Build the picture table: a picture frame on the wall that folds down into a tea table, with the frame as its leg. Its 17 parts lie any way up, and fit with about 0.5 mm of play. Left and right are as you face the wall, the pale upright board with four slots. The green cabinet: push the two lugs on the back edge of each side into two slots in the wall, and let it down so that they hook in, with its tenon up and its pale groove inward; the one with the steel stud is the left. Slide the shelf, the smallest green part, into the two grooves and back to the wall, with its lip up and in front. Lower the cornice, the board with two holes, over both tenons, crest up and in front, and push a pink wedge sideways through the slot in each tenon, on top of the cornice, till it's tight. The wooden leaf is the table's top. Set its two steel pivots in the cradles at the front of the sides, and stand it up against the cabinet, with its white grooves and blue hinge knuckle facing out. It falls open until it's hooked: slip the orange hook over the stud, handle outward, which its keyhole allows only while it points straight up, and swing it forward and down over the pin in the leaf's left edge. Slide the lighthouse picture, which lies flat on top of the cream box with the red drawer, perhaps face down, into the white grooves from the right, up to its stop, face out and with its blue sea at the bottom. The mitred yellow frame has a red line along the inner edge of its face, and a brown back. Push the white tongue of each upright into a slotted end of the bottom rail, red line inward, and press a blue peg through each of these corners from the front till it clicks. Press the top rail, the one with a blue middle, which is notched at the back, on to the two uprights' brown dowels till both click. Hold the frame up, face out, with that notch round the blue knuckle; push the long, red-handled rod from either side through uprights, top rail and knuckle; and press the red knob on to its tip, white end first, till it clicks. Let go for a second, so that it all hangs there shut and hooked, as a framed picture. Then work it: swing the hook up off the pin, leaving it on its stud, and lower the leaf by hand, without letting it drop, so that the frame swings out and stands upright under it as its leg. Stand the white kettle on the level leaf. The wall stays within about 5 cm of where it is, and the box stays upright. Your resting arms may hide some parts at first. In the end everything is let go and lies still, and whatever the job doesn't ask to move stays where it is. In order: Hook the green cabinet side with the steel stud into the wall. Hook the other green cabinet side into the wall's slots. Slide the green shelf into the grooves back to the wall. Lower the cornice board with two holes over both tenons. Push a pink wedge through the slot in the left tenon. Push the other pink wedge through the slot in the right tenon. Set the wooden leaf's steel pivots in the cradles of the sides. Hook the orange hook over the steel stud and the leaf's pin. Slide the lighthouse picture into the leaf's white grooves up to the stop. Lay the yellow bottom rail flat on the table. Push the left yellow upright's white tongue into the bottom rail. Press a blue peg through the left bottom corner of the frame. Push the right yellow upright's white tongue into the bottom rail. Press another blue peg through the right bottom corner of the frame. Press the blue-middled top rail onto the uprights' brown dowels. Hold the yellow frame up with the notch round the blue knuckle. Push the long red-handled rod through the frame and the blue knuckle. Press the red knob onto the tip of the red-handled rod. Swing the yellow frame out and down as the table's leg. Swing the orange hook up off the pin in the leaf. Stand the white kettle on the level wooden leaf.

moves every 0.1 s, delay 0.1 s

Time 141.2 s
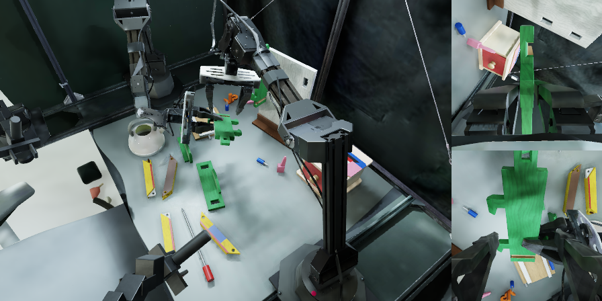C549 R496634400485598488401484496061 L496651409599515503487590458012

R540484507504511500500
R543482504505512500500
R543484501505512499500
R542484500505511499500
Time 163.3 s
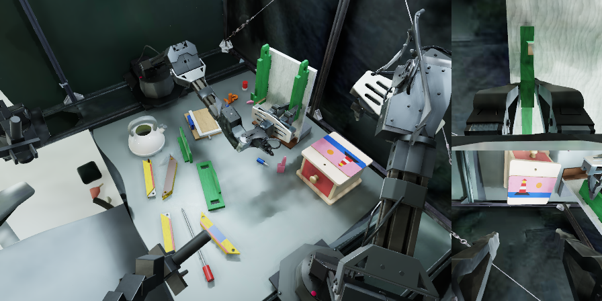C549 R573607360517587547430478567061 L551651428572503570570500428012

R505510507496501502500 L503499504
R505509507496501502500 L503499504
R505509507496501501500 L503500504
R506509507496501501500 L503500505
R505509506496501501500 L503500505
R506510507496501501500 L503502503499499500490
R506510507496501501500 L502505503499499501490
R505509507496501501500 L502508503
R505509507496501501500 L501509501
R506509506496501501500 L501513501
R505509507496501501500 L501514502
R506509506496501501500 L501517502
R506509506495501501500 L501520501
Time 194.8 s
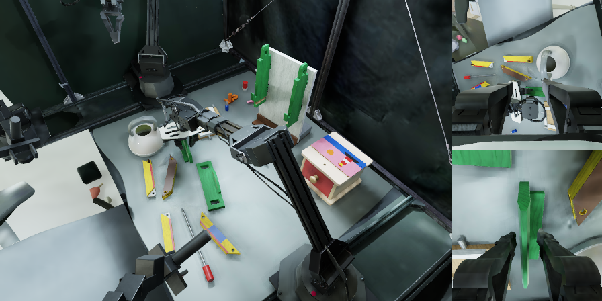C549 R463690419491596525406500467010 L420607444492587452524455414034

R501500499500500500491 L496502496
R500499499500500500491 L496502497
R501500499500499500491 L497502496
L497502497
L496502497
L496502497
L496502497
R502500498 L496502497
L496502496
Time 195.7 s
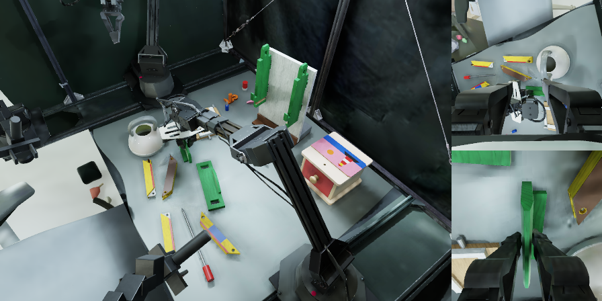C549 R463690419491596525406500466010 L420607444492587452524455414034

L496502497
L496502497
L497502496
L496502496
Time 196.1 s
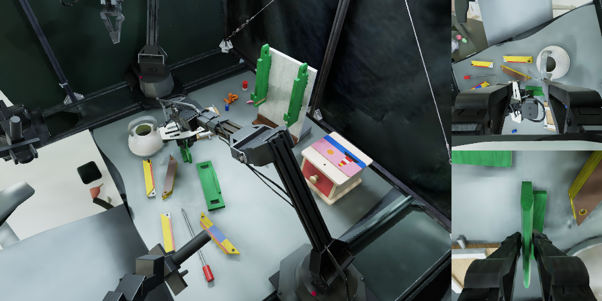C549 R463690419491596525406500466010 L420607444492587452524455414034

L496502497
L496502497
L497502497
R500487501 L496502497
R500475501 L496502497
R501466499498500502491 L496502497
R502459498497499505491 L497502497
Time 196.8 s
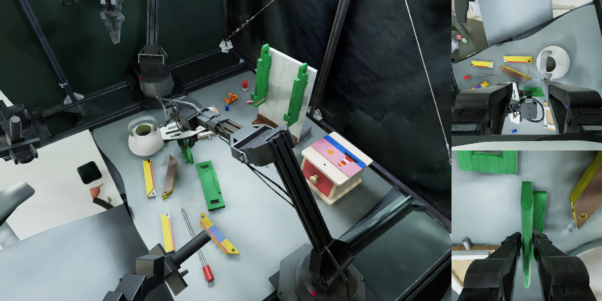C549 R464687416493597521406501465010 L420607444492587452524455414034

R507467491492499509491 L497502496
R513475487487498512491 L496502497
R516483481484498515491 L496502497
R516485479484498516491 L496502497
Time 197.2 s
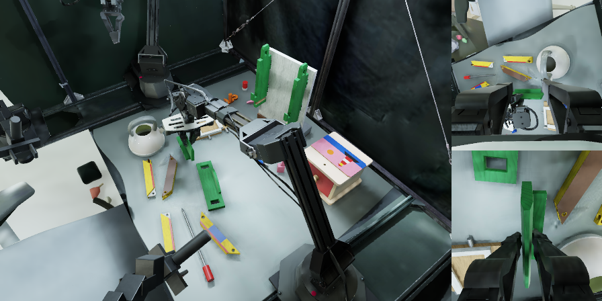C549 R468679411481598506409485462010 L420607444492587452524455414034

R513481478486499518491 L496502497
R509479477486499519491 L496502497
R507476478488499520491 L496502497
R506475480489499521491 L497502497
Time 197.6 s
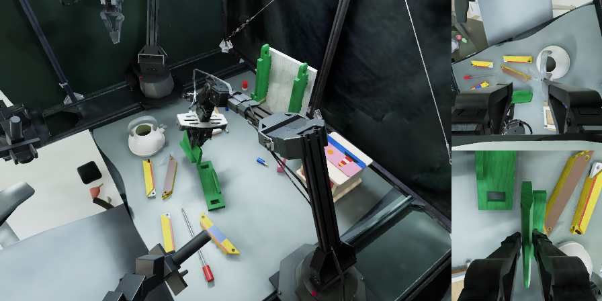C549 R472673403461591489416460464010 L420607444492587452524455414034

R505471484491500522491 L496502496
R504469485492501523491 L497502496
R504467488493502523491 L496502497
R504465491495503523491 L497502497
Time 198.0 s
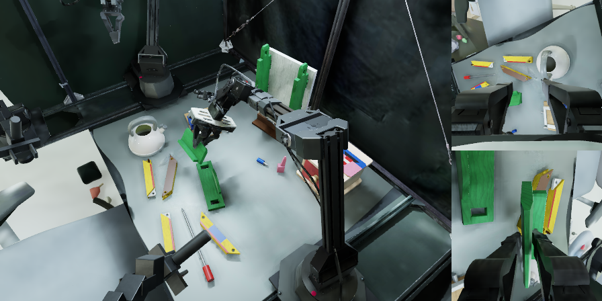C549 R475664397439577480430436468010 L420607444492587452524455414034

R504464493496504524491 L496502497
R505463495498504524491 L497502496
R506463498499505524491 L496502497
R508462500500506524491 L496502496
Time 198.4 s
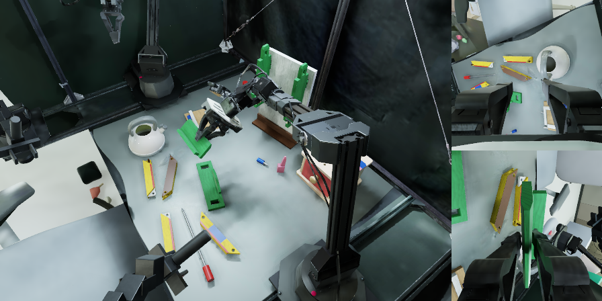C549 R477652394420557481449419472010 L420607444492587452524455414034

R509463502501508523491 L496502497
R510462504503509523491 L496502496
R512463506504509522491 L497502497
R514463507504510522491 L496502497
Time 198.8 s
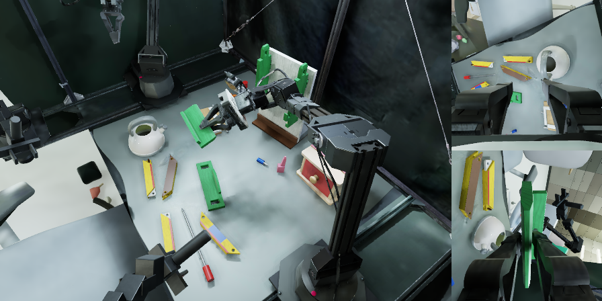C549 R481639394407535490469409471010 L420607444492587452524455414034

R509476506502507515491 L496502497
R504488505500504508491 L497502497
R500497503499501503491 L496502497
R500499503 L496502497
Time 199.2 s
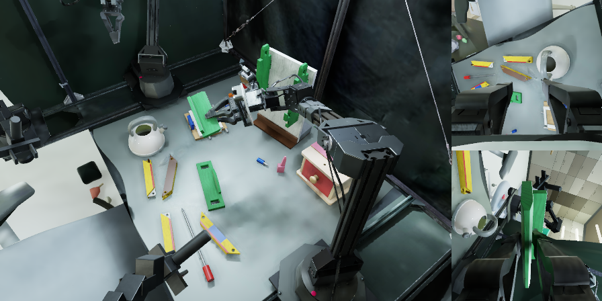C549 R484634396403524497478407471010 L420607444492587452524455414034

R499499502 L496502497
R499499502 L497502496
R499499502 L496502497
R499499502 L496502497
R499499502 L497502497
R499500502 L496502497
R499499503 L496502497
R499499503 L496502497
R499499502 L496502497
R499500502 L496502497
R499499502 L496502496
R499499502 L497502497
R499499503 L506511492505496496500
R499499503 L515519488508489493500
R500500502 L521524486510485490500
R500501502 L523524487510485489500
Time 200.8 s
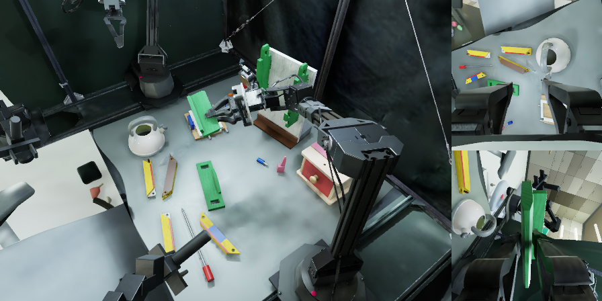C549 R484633396403523497479407471010 L425611441503590457532459415034

R500501502 L524524488510485488500
R500501502 L525522489509484487500
R500501502 L524520489508485486500
R500501502 L524518489507485485500
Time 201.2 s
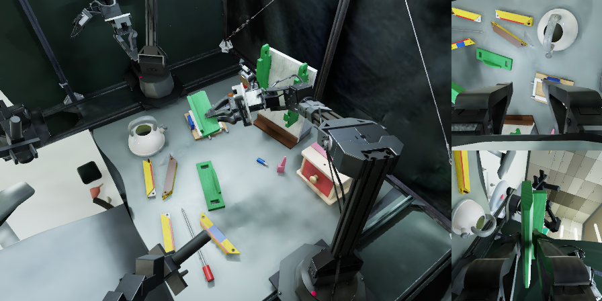C549 R484633396403523497479407471010 L435618437523592470545462419034

R500501502 L524516490506486484505
R500501502 L523514490505486483505
R499501502 L523512490505486482505
R499502502 L522510490504487481500
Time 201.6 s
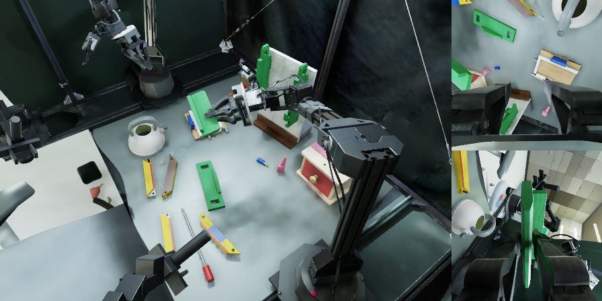C549 R484633395403523497479407471010 L444623434545587482553458427039

R500501502 L521508489502488481500
R500502502 L521506489501489480500
R500501502 L519503488500490480500
R500502502 L518501487499491479500
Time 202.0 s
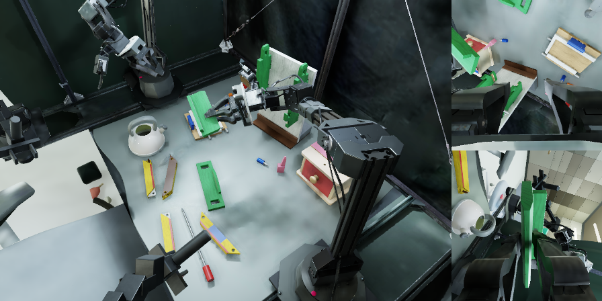C549 R484633396403523497479407471010 L452625431565575493555447435040

R500502502 L516499485497492478500
R500502502 L514498485497493477500
R500502502 L511496483496495477505
R500501502 L510495482495496477505
